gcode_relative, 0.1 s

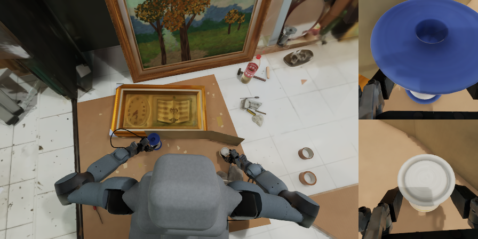R 314 -321 61, 54 44 -72, 64 -77 0, 62. L 371 205 102, 51 -60 -62, -76 -65 0, 74. Camera 16 10 1446, 37 1 -93, 3 -100 0

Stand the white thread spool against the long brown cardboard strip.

T1 G91 G1 X0.0 Y0.0 Z0.0 A0.0 B0.0 C0.0 S21.2
T2 G91 G1 X0.0 Y0.0 Z0.0 A0.0 B0.0 C0.0 S33.4
